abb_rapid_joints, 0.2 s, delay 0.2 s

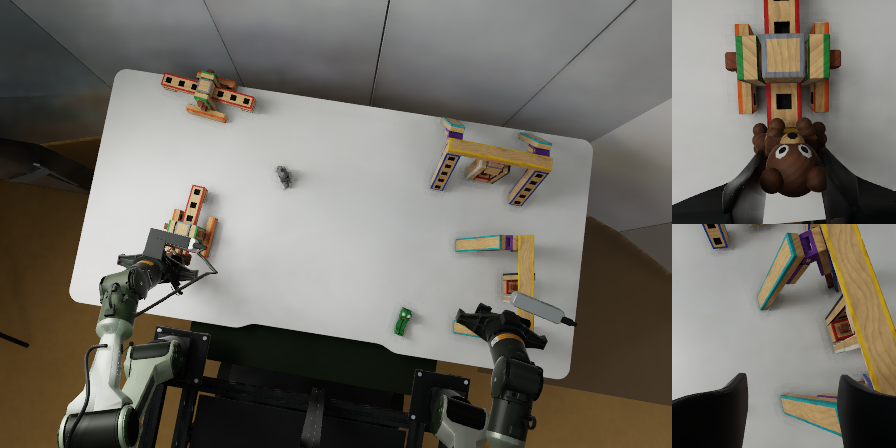R joints -8 52 -38 0 52 0, 216 -335 241, 44 -5 -89, -13 -99 -1, 49. L joints 15 67 -25 -11 38 26, 198 337 121, 26 -1 -97, -4 -100 0, 33. Camera 210 -23 1295, 11 2 -99, 18 -98 0
T_ROB_R: MoveAbsJ [-8.2,51.9,-37.9,0.0,52.0,-0.1], vmax, fine, tool0;
T_ROB_R: g_MoveTo 49.2;
T_ROB_L: MoveAbsJ [14.8,67.4,-25.0,-11.0,37.8,25.9], vmax, fine, tool0;
T_ROB_L: g_MoveTo 32.9;

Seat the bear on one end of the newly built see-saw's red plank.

T_ROB_R: g_MoveTo 50.6;
T_ROB_L: MoveAbsJ [12.8,71.9,-28.6,-8.0,40.3,21.9], vmax, fine, tool0;
T_ROB_L: g_MoveTo 0.0;
